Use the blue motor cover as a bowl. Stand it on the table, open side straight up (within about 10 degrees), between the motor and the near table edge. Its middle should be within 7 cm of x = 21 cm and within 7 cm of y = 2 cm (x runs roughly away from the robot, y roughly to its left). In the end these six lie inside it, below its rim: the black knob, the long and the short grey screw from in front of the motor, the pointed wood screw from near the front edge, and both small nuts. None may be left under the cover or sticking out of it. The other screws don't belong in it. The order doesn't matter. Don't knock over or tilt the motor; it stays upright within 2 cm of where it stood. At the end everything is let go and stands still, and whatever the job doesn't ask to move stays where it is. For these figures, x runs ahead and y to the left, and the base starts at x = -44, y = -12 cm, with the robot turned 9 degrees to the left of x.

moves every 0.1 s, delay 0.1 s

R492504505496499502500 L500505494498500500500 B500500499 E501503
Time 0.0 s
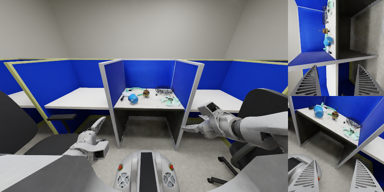C527 R572595341496565576588466533119e635556233 L446606337501538593500593462119e386542218 E500527

R484509510491497503500 L499511488495500500500
R477512514488496504500 L499514484494500500500e505495479
R474513515487496505500e508459551 L500515483493500500500e507497474
R476510513489496504500e503466543 L497521476491499500500
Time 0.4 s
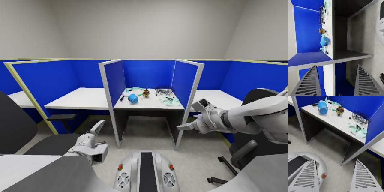C527 R565599345489575566588477541119e638548244 L446611332501544590500590456119e387540212 E500527

R480510508490497503500 L497526470488500500500
R483507506492497503500 L497531464486500500500e530491437
R484505506493498502500 L496533460485499500500e548497420
R486495512495498501500 L493534460485498500500
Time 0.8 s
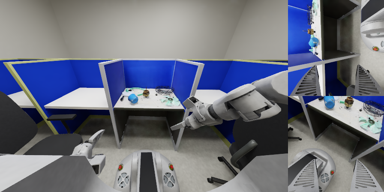C527 R558606345483583553587488547119e638543255 L446622318502560580500580440119e397538195 E500527

R484488520496498501500e498503549 L492534461485498500500
R478487522494497503500e491516564 L493534462485499500500e546498459
R472486524492496504500e488511570 L493533462485499500500e536499472
R458486527487494506500e481506584 L493532462485499501500
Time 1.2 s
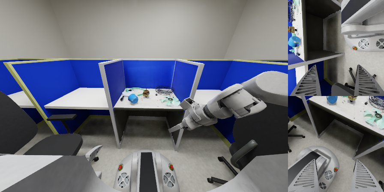C527 R556610346481586547588494547119e636548266 L444637301501578563501563422119e413537177 E500527

R445486528483491507500e474496595 L495533462486499501500
R424486529477488509500e459487615 L496533462486500500500
R407486530471485510500e441482630 L496534461485500500500e508507496
R394484527467482510500e423475637 L497533461485500500500e511513496
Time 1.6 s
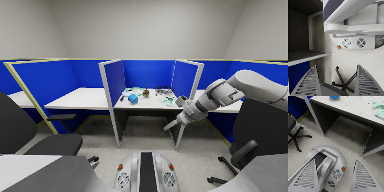C527 R545612349471590533587511548119e629552281 L443648287501588548501548412119e415538176 E500527

R386482525465480509500e405466637 L497532464486500500500
R394480521469481506500e400459621 L497529467487500501500
R407477518474484505500e400457596 L498527469487500500500
R427479513481488503500e420445567 L496523475490500500500
